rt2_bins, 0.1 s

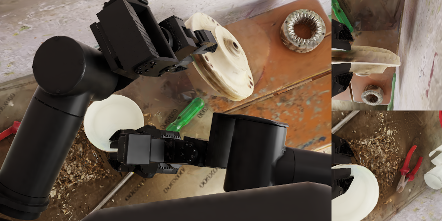R 283 67 42, 35 62 -70, 91 -41 9, 8. L 377 -143 164, 4 -47 -88, 7 -88 47, 23. Camera 153 6 891, 20 -8 -98, -36 -93 0

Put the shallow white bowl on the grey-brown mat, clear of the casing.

0 124 141 127 128 128 149 255 128 128 128 128 128 128 226
